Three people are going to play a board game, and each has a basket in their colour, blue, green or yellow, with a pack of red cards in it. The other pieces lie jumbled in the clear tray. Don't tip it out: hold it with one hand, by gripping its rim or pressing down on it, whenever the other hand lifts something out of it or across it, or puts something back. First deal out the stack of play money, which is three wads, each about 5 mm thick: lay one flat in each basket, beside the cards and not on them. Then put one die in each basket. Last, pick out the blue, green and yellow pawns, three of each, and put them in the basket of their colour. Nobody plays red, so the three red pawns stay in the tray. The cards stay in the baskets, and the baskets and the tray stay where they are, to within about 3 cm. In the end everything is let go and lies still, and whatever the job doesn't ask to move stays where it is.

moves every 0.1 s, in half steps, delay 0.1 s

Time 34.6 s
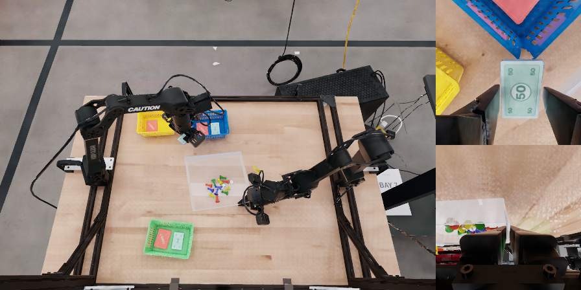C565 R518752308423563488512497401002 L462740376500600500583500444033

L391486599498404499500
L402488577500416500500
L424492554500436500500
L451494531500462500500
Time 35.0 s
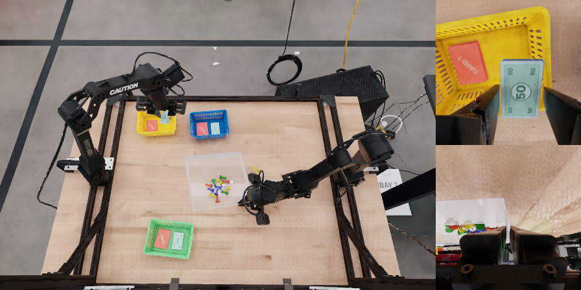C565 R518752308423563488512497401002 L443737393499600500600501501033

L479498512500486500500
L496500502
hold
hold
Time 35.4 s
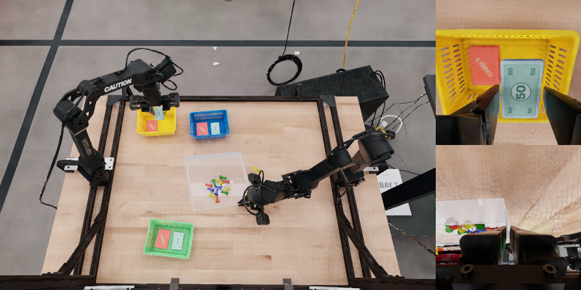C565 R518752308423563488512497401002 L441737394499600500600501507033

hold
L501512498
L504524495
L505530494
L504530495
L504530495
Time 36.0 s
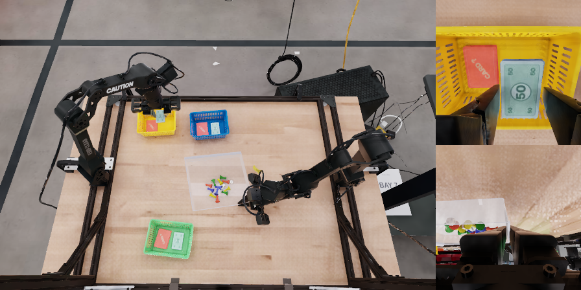C565 R518752308423563488512497401002 L442742393499600500600501506033

L504530495
L505528496
L504528498
L501530498
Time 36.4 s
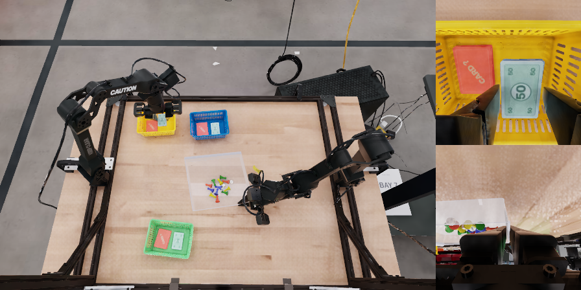C565 R518752308423563488512497401002 L442748392499600500600501506033

L500530500
L500532500
L500530500
L500524500
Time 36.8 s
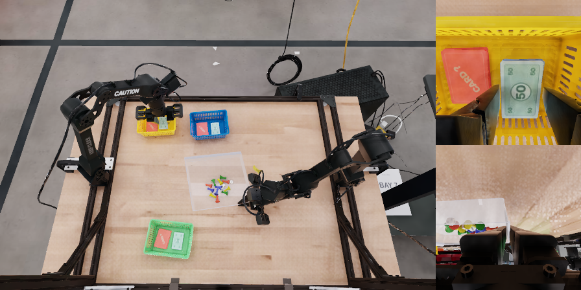C565 R518752308423563488512497401002 L442754392499600500600501506033

L502518501
L500516503
L500510500500500500514
L500502500500500500508
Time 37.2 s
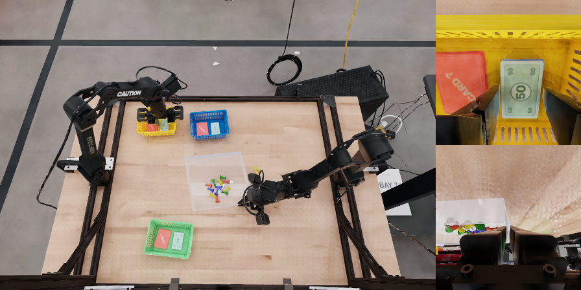C565 R518752308423563488512497401002 L442757392499600500600501506036

L500500500500500500505
hold
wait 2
L500488500
L500476500
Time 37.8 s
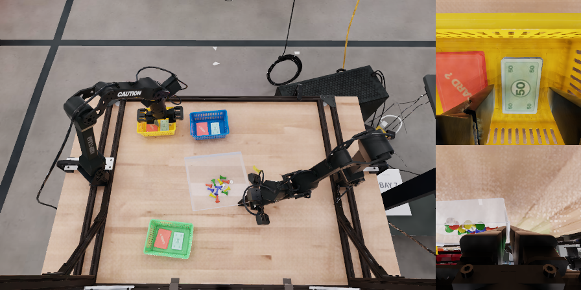C565 R518752308423563488512497401002 L442756392500600500600500506042

L500470500
L500470500
L500470500500500500487
L500470500500500500487
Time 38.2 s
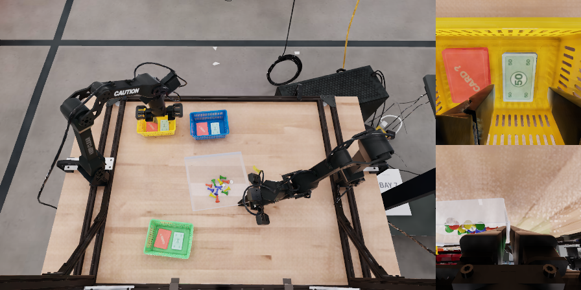C565 R518752308423563488512497401002 L442750392499600500600501506037

L500470500500500500493
L500474500
L498474499
L500472500
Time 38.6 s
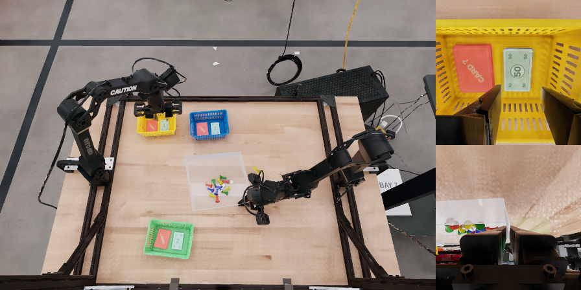C565 R518752308423563488512497401002 L442745392499600500600501506030

L500470500
L500470500
L500474500
L498486499
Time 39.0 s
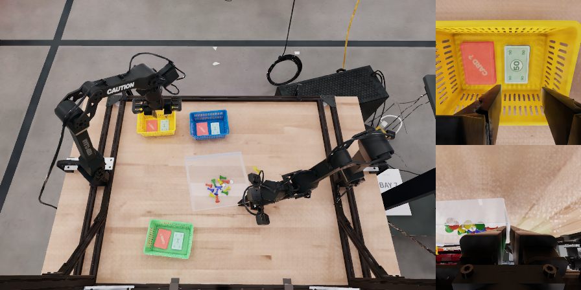C565 R518752308423563488512497401002 L443739392499600500600501506030

L498496499
hold
hold
L511500498500506500500
L543502492501524498500
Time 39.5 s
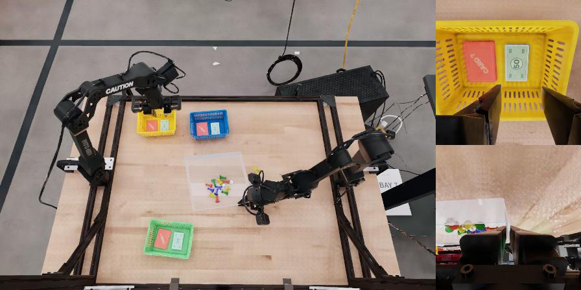C565 R518752308423563488512497401002 L443738392499600500600501506030

L584502479505548496500
L624504459507572493500
L651508434509588491500
L668512404509598491500
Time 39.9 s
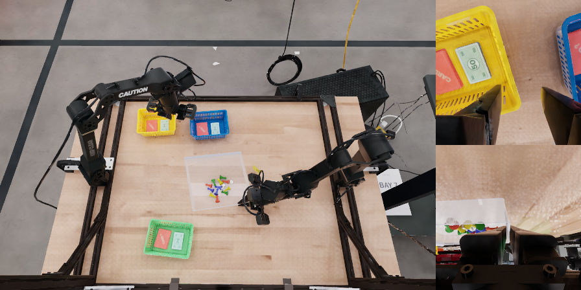C565 R518752308423563488512497401002 L465739385504600503592497462030

L669516376511604491500
L661518350513604489500
L644520332513602489500
L618522326510594490500
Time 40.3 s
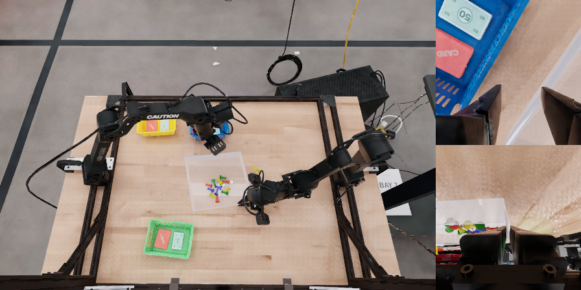C565 R518752308423563488512497401002 L497743356514599503543497410030

L587520339509580491500
L557516373506560495500
L531510423505536496500
L512506469501514498500
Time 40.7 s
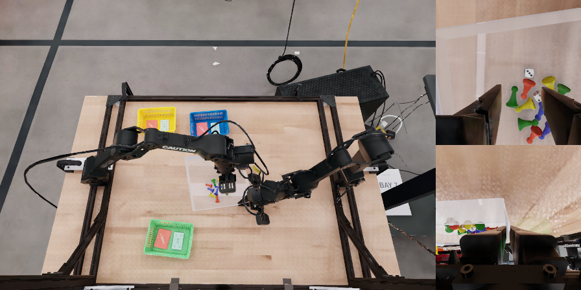C565 R518752308423563488512497401002 L510747331519598500499500400030

L502502494
hold
hold
hold
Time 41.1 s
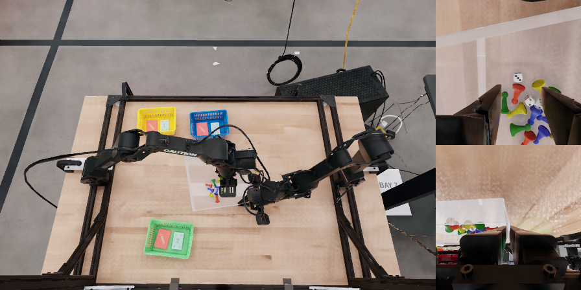C565 R518752308423563488512497401002 L510747330520598500499500400030

hold
L501512498500500500486
L503524502500500500486
L504532501500500500491
L504526501
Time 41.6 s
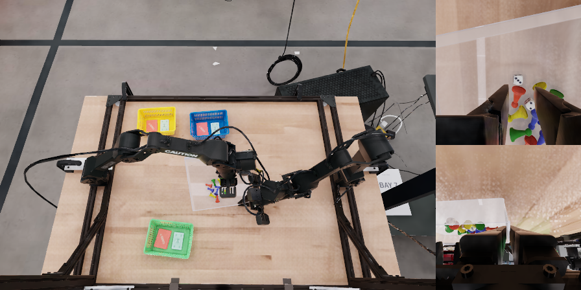C565 R518752308423563488512497401002 L511751330520598500499500400017

L504526498
L507526497
L507528497
L504518501
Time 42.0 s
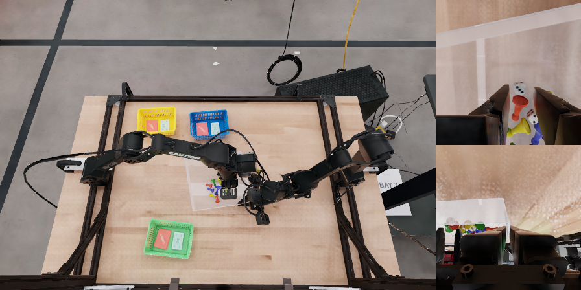C565 R518752308423563488512497401002 L512756330520598500499500400017

L502512501
L502510501
L501510498
L500508500
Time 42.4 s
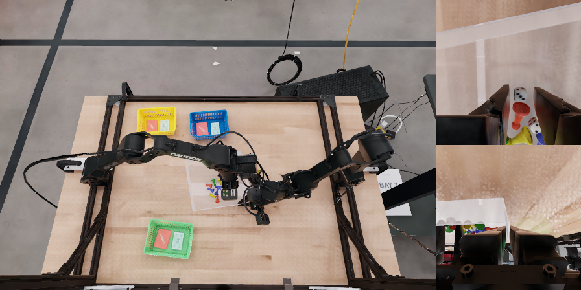C565 R518752308423563488512497401002 L512758330520598500499500400017

L502502501500500500484
L500502500500500500484
L500500500500500500491
L500502500500500500492
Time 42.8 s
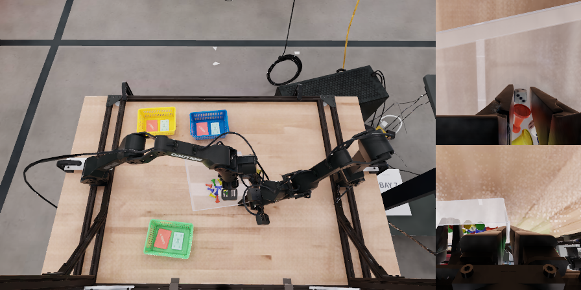C565 R518752308423563488512497401002 L512758330520598500499500400010

L500500500500500500492
L497488500
L496476499
L496470499
L494470501
L494470501
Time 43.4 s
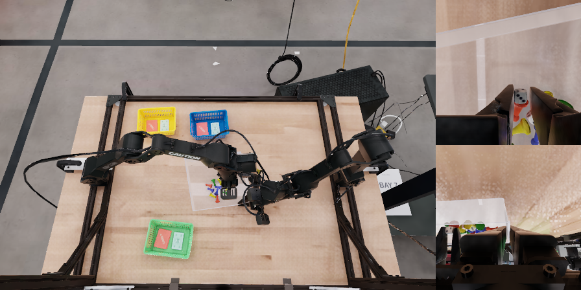C565 R518752308423563488512497401002 L511753330519598500499500400010

L494468501
L496474499
L497486500
L500496500
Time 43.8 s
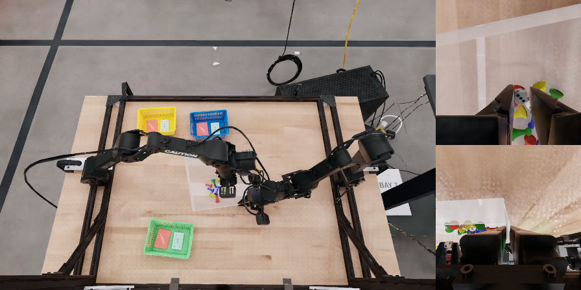C565 R518752308423563488512497401002 L510749330520598500499500400010

hold
hold
L491496481499502502492
L465488435499506504492
L425478379497512510492
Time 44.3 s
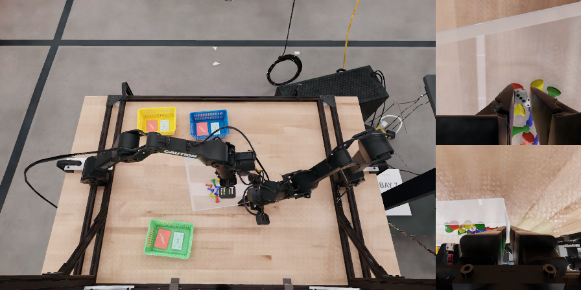C565 R518752308423563488512497401002 L508748326518598499498500400010

L381472340497518515492
L344470333498520516492
L317476350502522518492
L312480381504520518492
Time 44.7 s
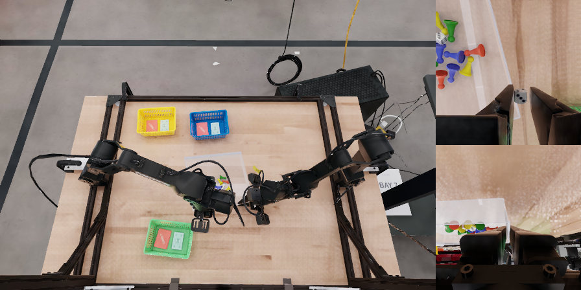C565 R518752308423563488512497401002 L479741294508600497484498401010

L325486418507518515492
L360490451505514511492
L413494477504508505492
L466498493
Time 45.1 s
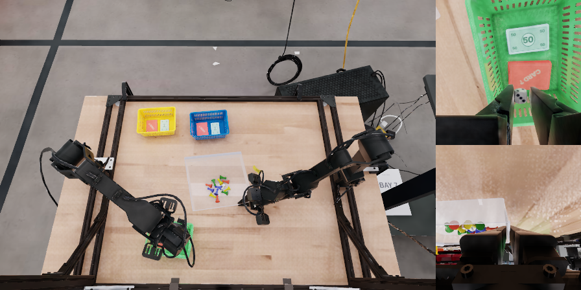C565 R518752308423563488512497401002 L451739282500600500474500403010

L493500500
hold
hold
hold
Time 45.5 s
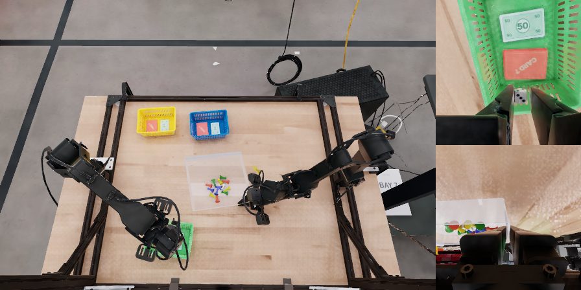C565 R518752308423563488512497401002 L450739282500600500474500403010

hold
L500512500
L502524501
L500530500
L500532500
L501530498
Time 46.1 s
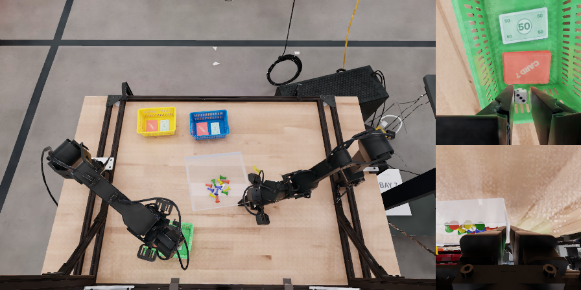C565 R518752308423563488512497401002 L450744282500600500474500403010

L500526500
L500526500
L500528500
L500532500
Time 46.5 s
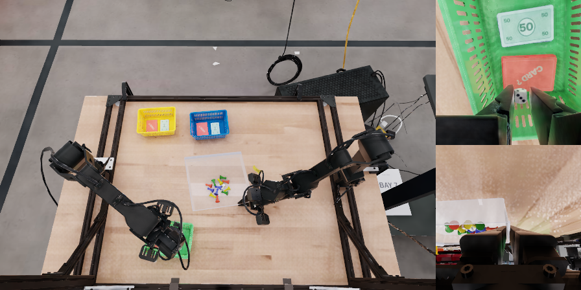C565 R518752308423563488512497401002 L450749282500600500474500403010

L501530498
L500526500
L500520500
L500514500
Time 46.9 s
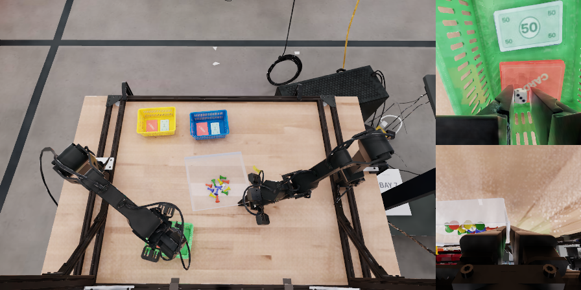C565 R518752308423563488512497401002 L450754282500600500474500403010

L500508500500500500514
L500502500500500500507
L500500500500500500505
hold
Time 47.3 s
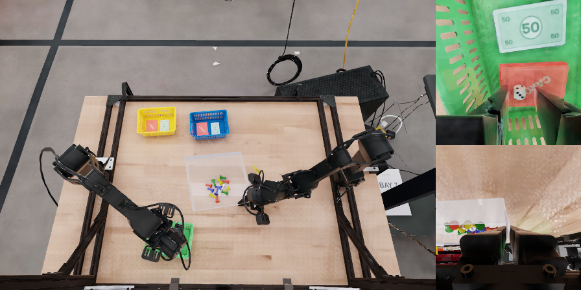C565 R518752308423563488512497401002 L450755282500600500474500403017

hold
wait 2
L498488499
L500476500
L502470501
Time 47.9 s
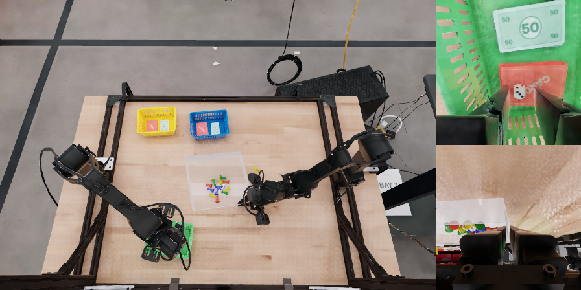C565 R518752308423563488512497401002 L450753282500600500474500403017

L502470501
L500470500500500500513
L500470500500500500513
L500470500500500500508
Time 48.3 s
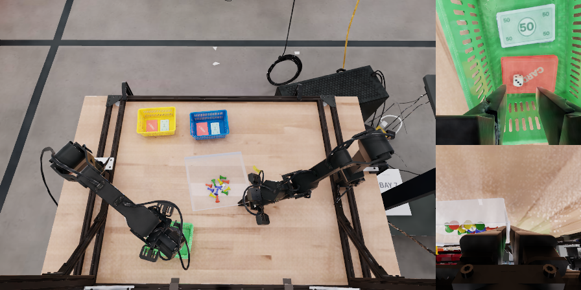C565 R518752308423563488512497401002 L450747282500600500474500403028

L500470500
L499470502
L500468500
L500468500
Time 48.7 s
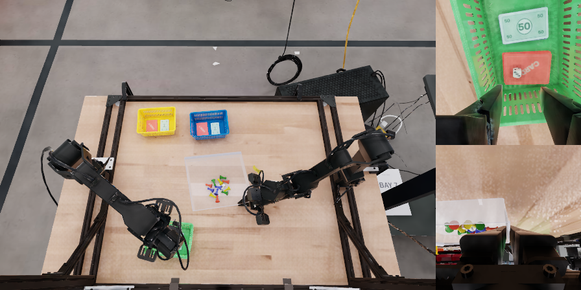C565 R518752308423563488512497401002 L450741282500600501474500403029

L500480500
L500494500
hold
hold
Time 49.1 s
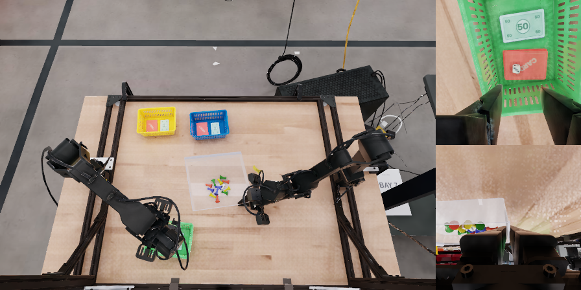C565 R518752308423563488512497401002 L450739282500600500474500403029

hold
L515502506501492498500
L562506523500472493500
L620510550502446484500
L663516586504422478500
L678522622506410475500
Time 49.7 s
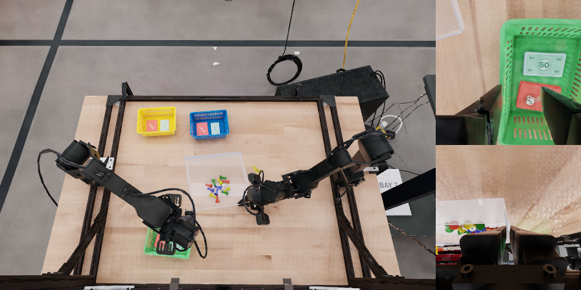C565 R518752308423563488512497401002 L470741291508600504507503400029

L673526650506408475500
L647526658506414475500
L607522642505430479500
L562514595502456487500
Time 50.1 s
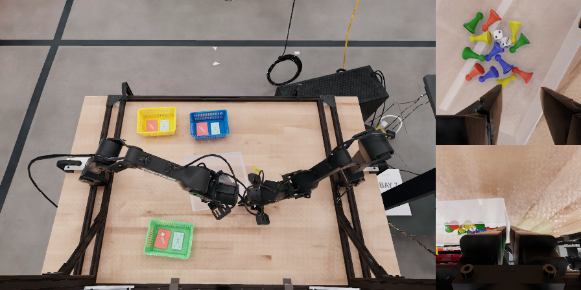C565 R518752308423563488512497401002 L500747321519597517563501422029

L523506539501484496500
L505502506
hold
hold
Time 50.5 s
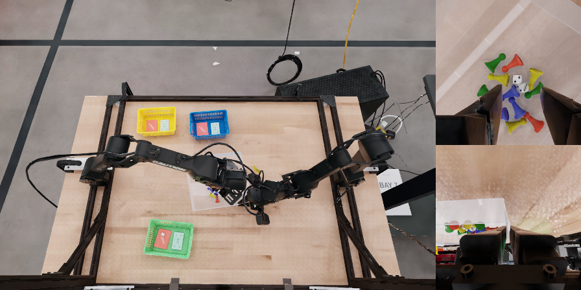C565 R518752308423563488512497401002 L503748325520596519568500426029

hold
hold
L502512501500496500484
L503524502500494500484
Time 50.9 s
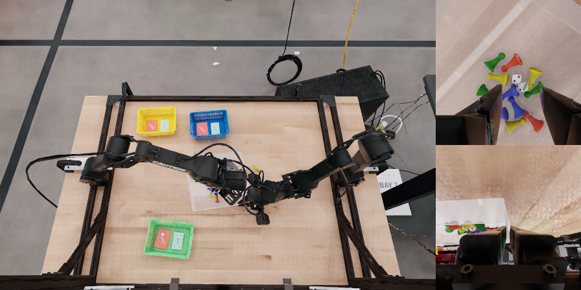C565 R518752308423563488512497401002 L503748325520596519568501427023

L503528502500494500490
L505528504
L505526506
L504524505
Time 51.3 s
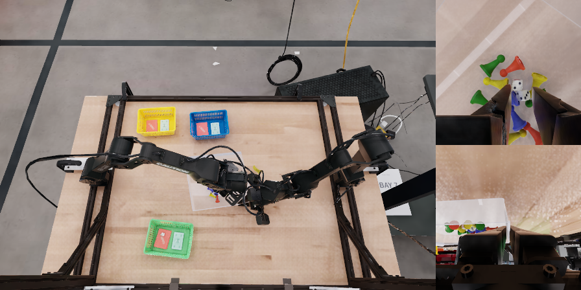C565 R518752308423563488512497401002 L504754326519596520570500429014

L503516502
L503512500
L502510501
L502508501
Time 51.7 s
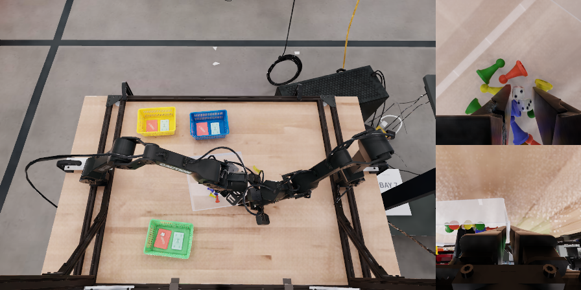C565 R518752308423563488512497401002 L504757327519596520571500429014

L500506500
L500502500500502500495
L500500500500500500495
hold
